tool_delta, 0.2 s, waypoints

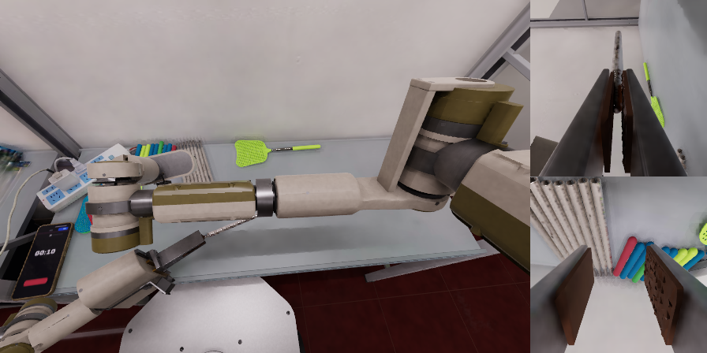R -217 466 296, -18 83 53, -95 0 -32, 33. L -115 439 115, 81 1 58, -1 100 0, 4. Camera 551, 4 85 52, 100 -5 0

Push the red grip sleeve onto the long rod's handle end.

R489524545515500524501 L503497500500500500496
